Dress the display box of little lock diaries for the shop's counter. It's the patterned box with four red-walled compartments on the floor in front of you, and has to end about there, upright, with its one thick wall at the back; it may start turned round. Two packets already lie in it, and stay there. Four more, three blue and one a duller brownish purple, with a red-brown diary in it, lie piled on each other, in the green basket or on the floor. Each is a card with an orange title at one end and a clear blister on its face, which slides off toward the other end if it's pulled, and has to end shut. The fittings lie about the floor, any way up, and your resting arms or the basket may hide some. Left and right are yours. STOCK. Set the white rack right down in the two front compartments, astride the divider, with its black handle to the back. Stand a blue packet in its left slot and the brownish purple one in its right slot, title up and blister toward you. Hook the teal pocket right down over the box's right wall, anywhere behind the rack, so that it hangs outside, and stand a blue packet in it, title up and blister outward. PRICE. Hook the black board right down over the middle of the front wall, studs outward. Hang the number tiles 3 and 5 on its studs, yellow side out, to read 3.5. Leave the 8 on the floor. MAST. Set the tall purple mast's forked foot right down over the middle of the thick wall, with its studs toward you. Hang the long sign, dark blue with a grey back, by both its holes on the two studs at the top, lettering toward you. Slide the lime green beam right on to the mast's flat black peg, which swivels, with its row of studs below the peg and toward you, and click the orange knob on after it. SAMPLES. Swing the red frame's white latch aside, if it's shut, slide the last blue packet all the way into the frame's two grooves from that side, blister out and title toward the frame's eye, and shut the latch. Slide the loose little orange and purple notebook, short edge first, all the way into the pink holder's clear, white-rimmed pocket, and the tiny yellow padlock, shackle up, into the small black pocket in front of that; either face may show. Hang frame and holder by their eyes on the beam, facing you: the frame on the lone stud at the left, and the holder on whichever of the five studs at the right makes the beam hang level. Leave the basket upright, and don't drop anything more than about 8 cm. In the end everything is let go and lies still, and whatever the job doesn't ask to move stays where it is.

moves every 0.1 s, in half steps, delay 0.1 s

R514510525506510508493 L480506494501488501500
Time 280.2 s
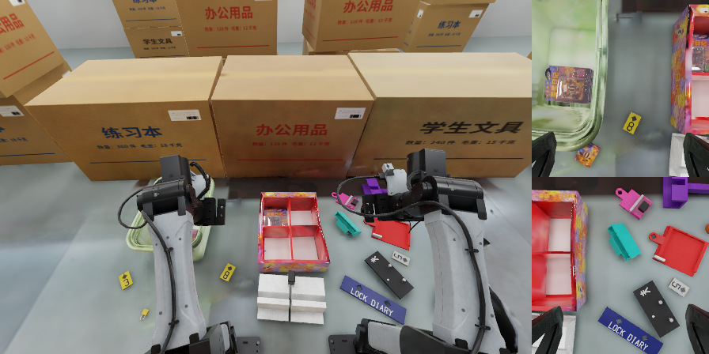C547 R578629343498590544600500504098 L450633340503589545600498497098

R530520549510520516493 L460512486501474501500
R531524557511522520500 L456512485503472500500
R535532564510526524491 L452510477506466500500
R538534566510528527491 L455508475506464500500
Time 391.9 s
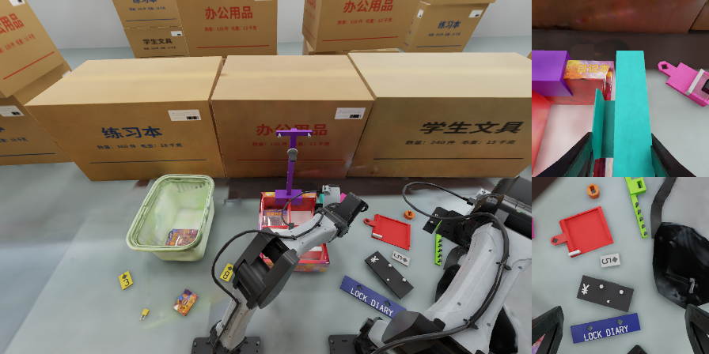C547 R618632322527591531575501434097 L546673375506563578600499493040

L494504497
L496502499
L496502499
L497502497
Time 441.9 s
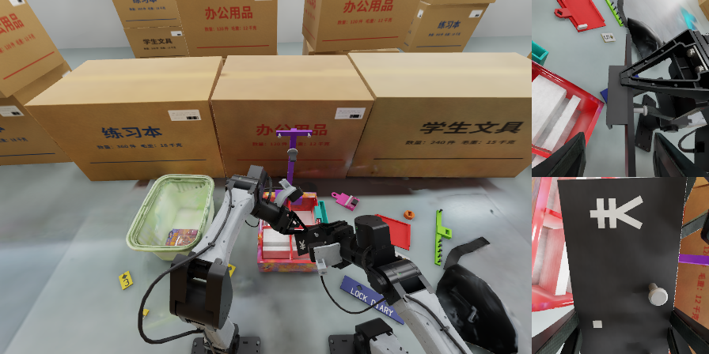C547 R537651334461562568480422560066 L524647339586549484521438424053

hold
L500504503
L500504503
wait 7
L510508504501500499495
L520512506504500499495
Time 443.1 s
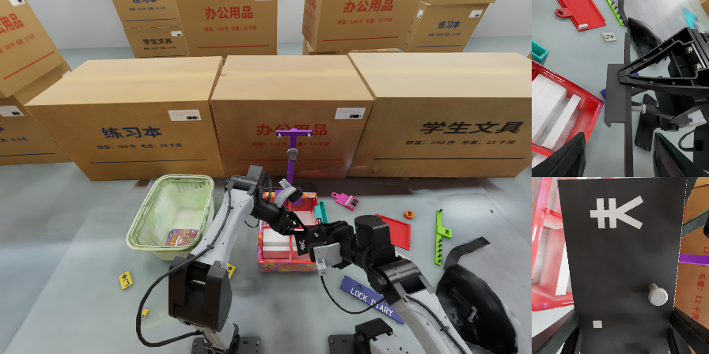C547 R537651333461562568480422560066 L524647339585550484521439424051

L520510506
L520508503504500499495
L517506503504498499495
L516508499
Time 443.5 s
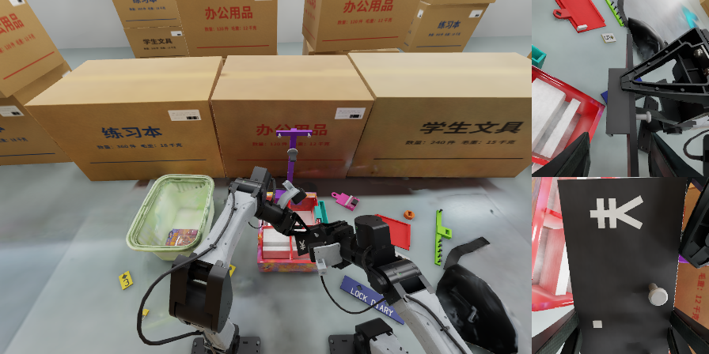C547 R537651333461562568480422560066 L527650339586549484521438424044

L517504497501498499495
L514498497503498500495
L516496496
L513496496
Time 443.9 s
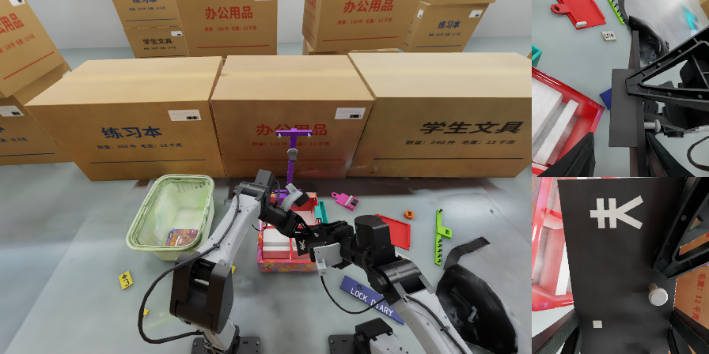C547 R537651333461562568480422560066 L530653339585549483521437426039

L507492496
L503488497
L501484499506500497500
L500484497506500497500
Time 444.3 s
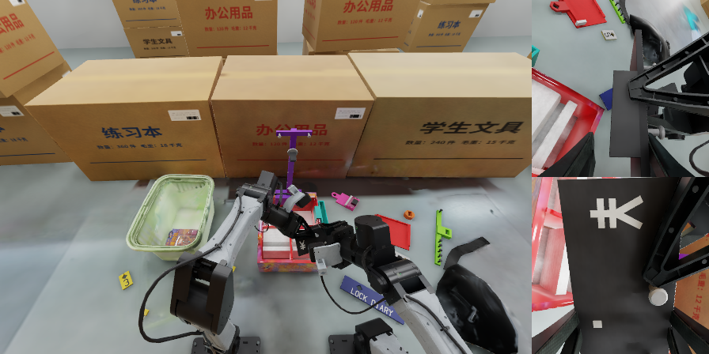C547 R537652333461562568480422560066 L531654339585549483522436426039

L500484497506500497500
L501484496506500497500
L500486497
L500488497
L501496499
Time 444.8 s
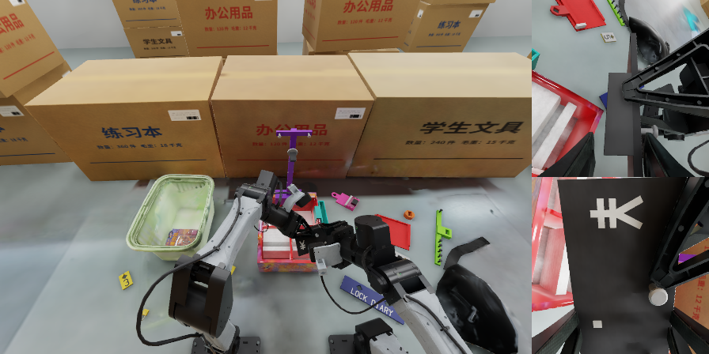C547 R537652333461562568480422560066 L531652338586549484522438425039

hold
hold
hold
L501502499499500501473
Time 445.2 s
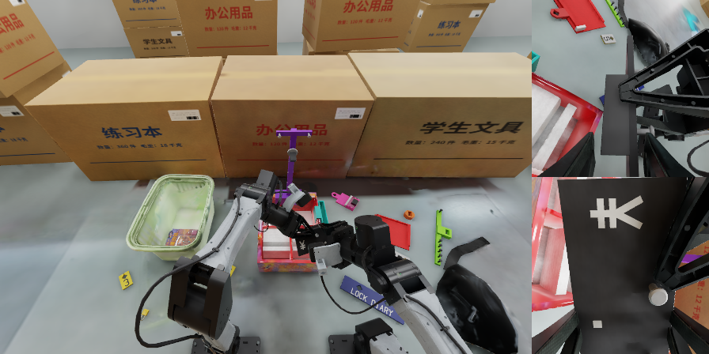C547 R537652333461562568480422560066 L531652338586549484521438424039

L501502499499500501473
L500502500500500500486
L500502500500500500490
L500502500500500500490
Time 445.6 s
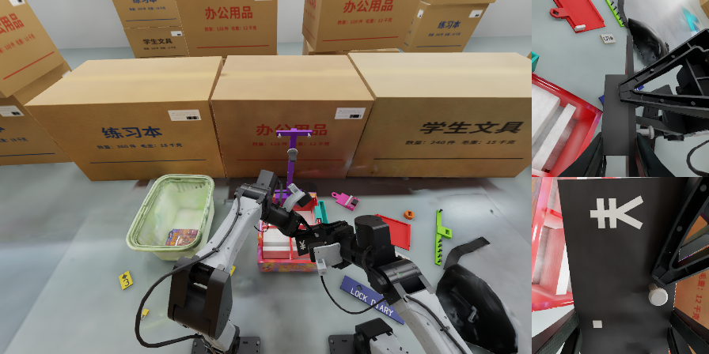C547 R537652333461563567480423560066 L531652338586549484521438425023

L500502500500500500490
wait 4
R499506496497498500514
R499514487492498500514
R507502476492498500510
R516490465492498500500
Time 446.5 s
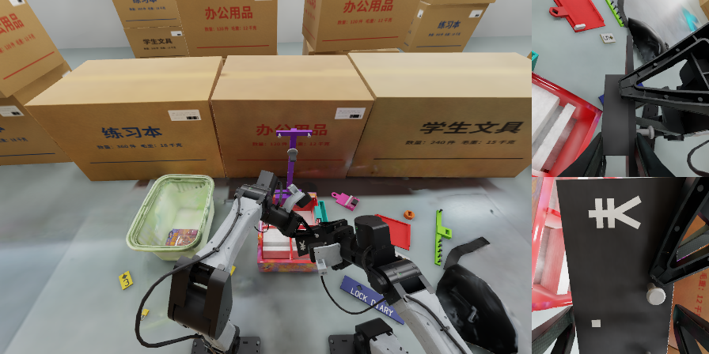C547 R538652333461563567479423561078 L531652338586549484521438425023

R521476456494498500500
R523474452
R520480455496496499500
R520488460494496497500
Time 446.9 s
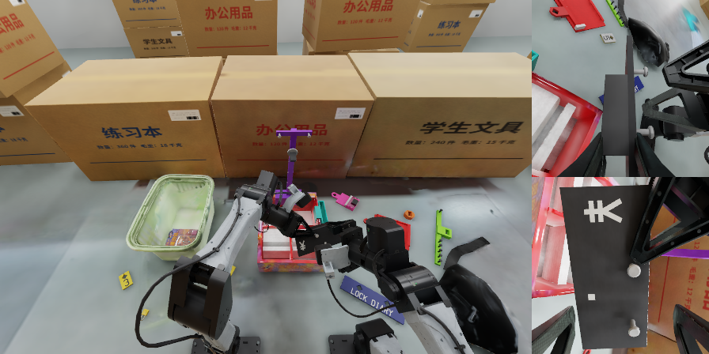C547 R541643328461559570482420557078 L531652338586549484521438425023

R514496469494496497500
R510506476492496497500
R503512480492494497500
R503512483493496499500
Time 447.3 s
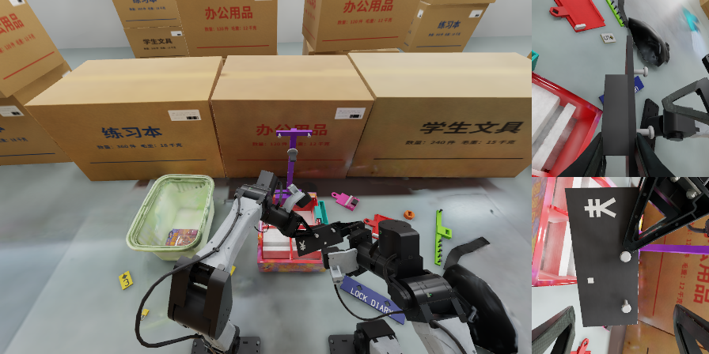C547 R543641326462559571481420557078 L531652338586549484521438425023

R500512486494496497500
R499512487494496497500
R500512489494496497500
R500512489494496497500
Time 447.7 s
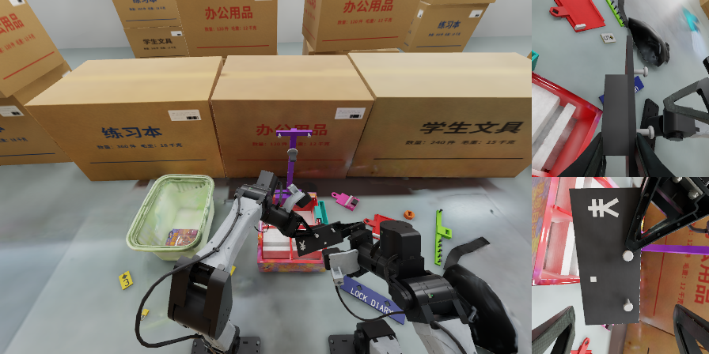C547 R543641325461560570481420557078 L531652338586549484521438425023

R499510490
R500506494
R500504497
hold
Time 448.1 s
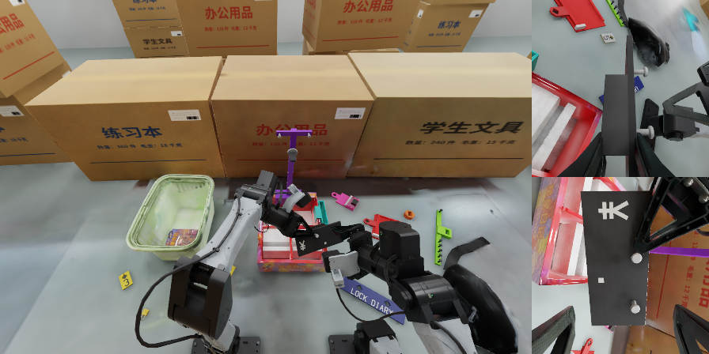C547 R543642324461562568479422559078 L531652338586549484521438425023

hold
hold
R511498503494514508500 L487508496516506504490
R523498503487528516500 L477520492530510507490
R530494504483540523500 L466530483540516508490
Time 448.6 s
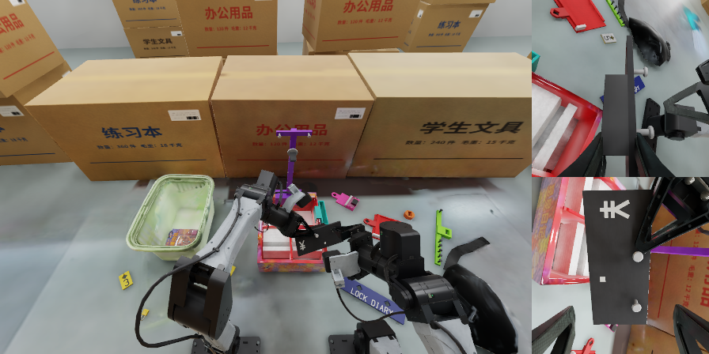C547 R545642324462562569483422561078 L530652338585551485520442421023

R531492503482544527500 L460536475545518508490
R534494506480548528506 L458542475547520507490
R538496507479550527506 L455544477548522508490
R540498508479550527506 L453546482550524507490
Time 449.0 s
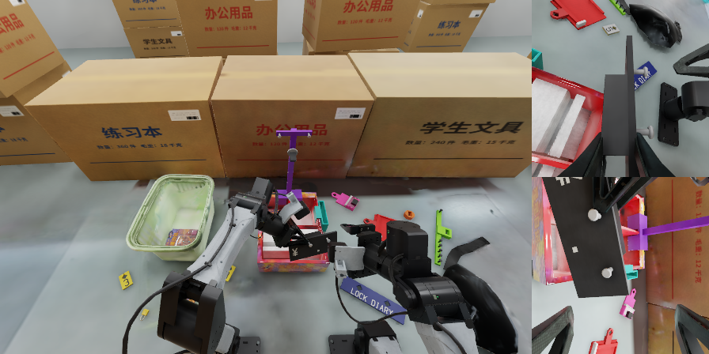C547 R549640325468563571506427568084 L525655333582556488514461409023

R541500510477550528500 L455550483551524508490
R544504510477552528500 L452558483550526507490
R542504508479550527500 L455562483550526507490
R540504508479550527505 L460566489544524507490
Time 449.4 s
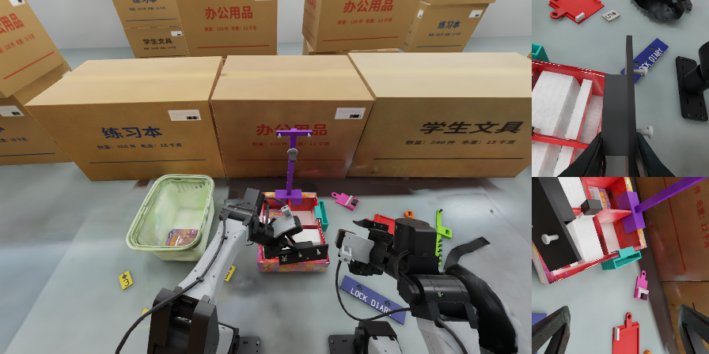C547 R555639327476565572531435570086 L519661330579561492503484401023

R541502510480552525505 L466570492538522507490
R544502510480552525505 L477566500525516506490
R547502510480554525500 L484560504514510503490
R548502508482554527500 L492542506507506501490
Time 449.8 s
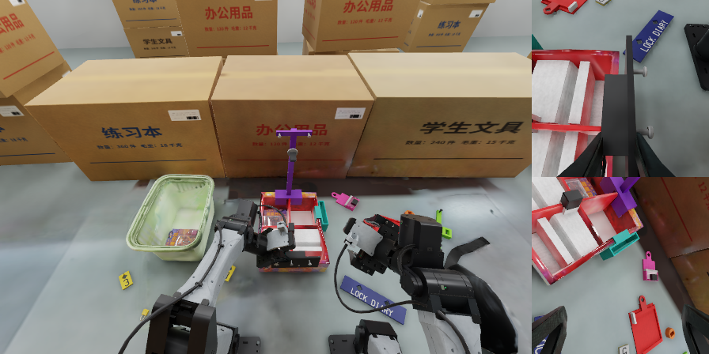C547 R561638329484569571555447565093 L516669328576564494494498400023

R545504508482552527500 L493532504
R545504508483552525505 L493526501
R545504508482552524505 L493524499
R547502507482554524500 L493524496493498501490
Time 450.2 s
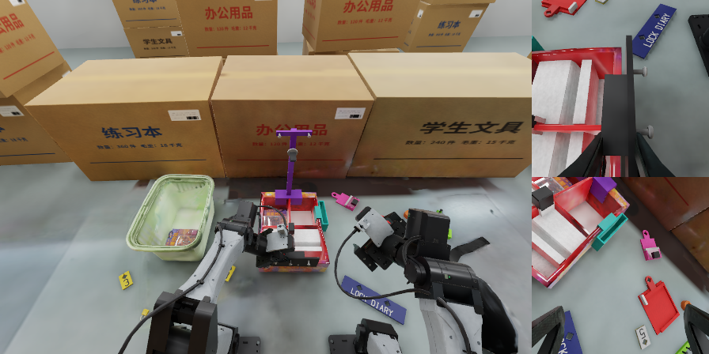C547 R568637331491573568575460553097 L516670329576564495492503400023

R550502507482554524500 L493524496493498501490
R548502506483554523500 L496522496493498501490
R548502506483554523500 L497512497
R547502504483554523500 L500504500
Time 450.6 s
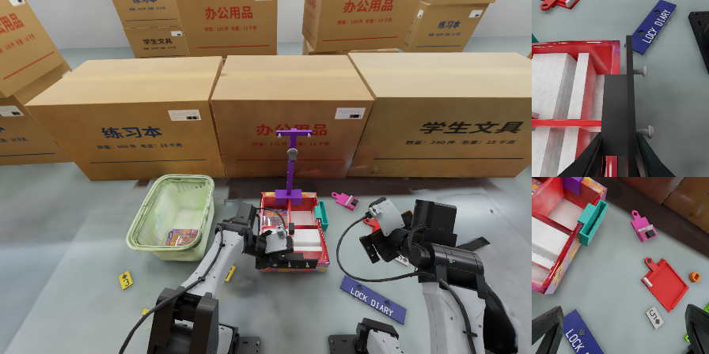C547 R575636333498578563589473536097 L515673329576565494493499400024

R550500504482556521500
R548500503483556520500
R549500501482556518500
R549502501482556518500
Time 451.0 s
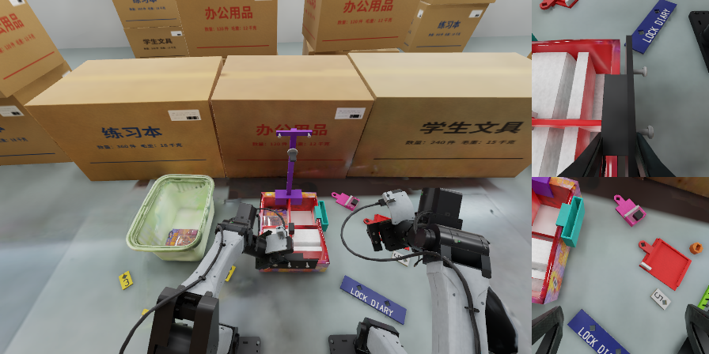C547 R582636335504583556598486514097 L515673329576565494493500400024

R548496500482556518500
R545494503483554517500
R541496501486548514500
R535500499487542513500
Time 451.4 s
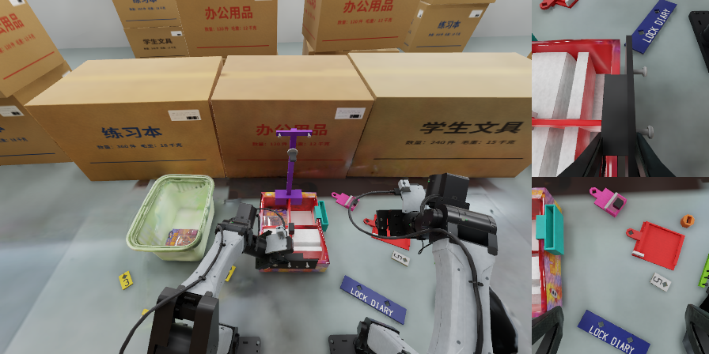C547 R589634337508587549599495491097 L515673329576565494493500400024

R530500496489536509500
R525500497489532506500
R524500499489528506500
R523502497490526504500
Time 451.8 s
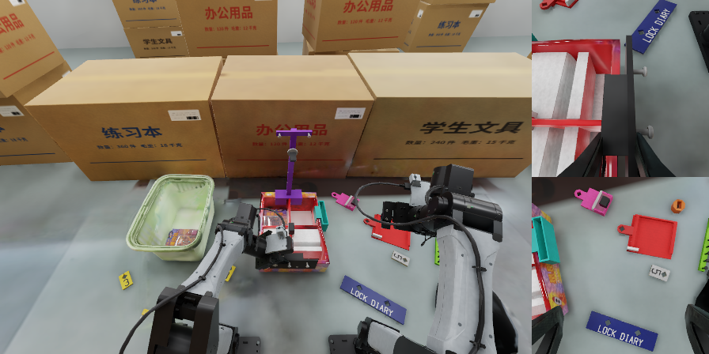C547 R592632337510589544597500478097 L515673329576565494493500400024

R521502499492522503500
R518504499492520503500
R517504500493516501500
R516506499494512500500
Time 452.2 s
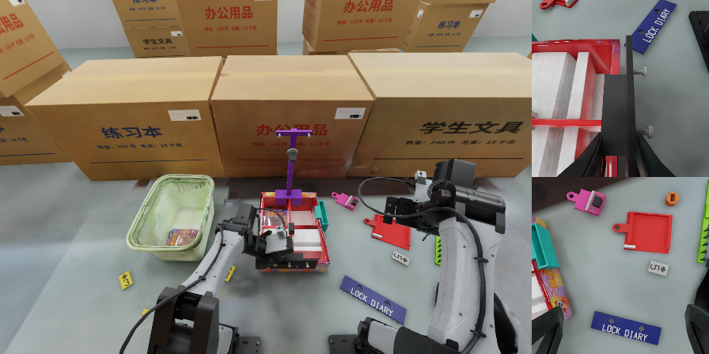C547 R594631338511590542596502471097 L515673329576565494493500400024

R511508497494510497500
R511506497494508497500
R510506499494506497500
R510506499494506497500
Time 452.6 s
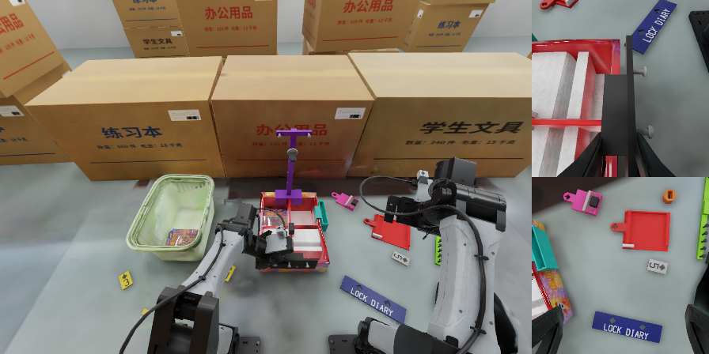C547 R595631337511590541595502468097 L515673329576565494493500400024

R507506499497504497500
R504504499
hold
hold
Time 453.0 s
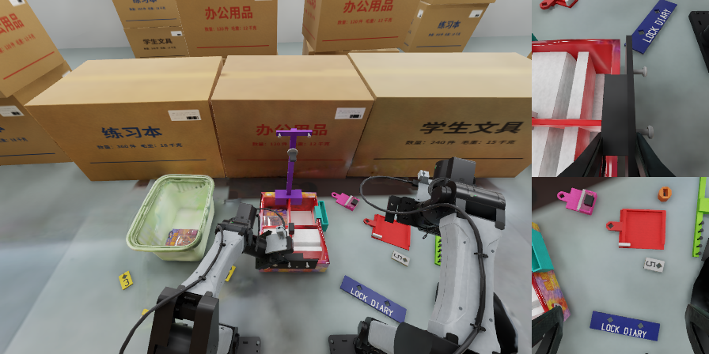C547 R596632337513591539594501466097 L515673329576565494493499400024

hold
hold
hold
L499500504
L500502508501500499490
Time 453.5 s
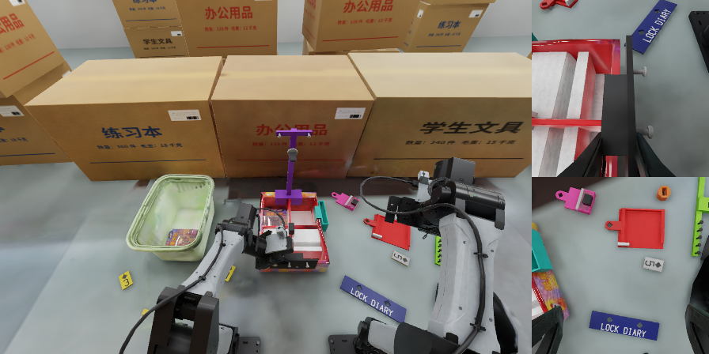C547 R596633337513591539594501466097 L515673329576565494493499400024

L500502514
L500500517
R500496503 L500500517506502497490
L501496518508502497490
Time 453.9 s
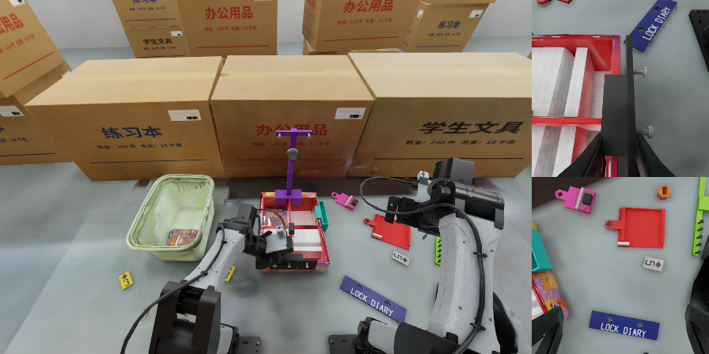C547 R596633337514591539594500466097 L515675329576565492493496400024

L501496518510502496490
L503498517511502497490
L501502513510502496490
L501508510508502497490
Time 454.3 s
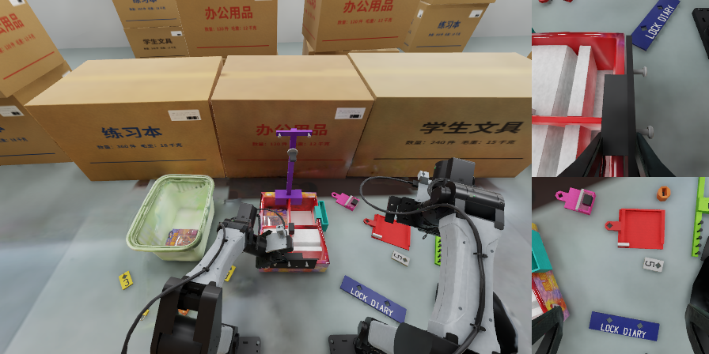C547 R596632337514591539594500466097 L515676331576565494493498400024

L500510506506502497490
L500514503506502497490
L500516503506502497490
L500514503506502497490
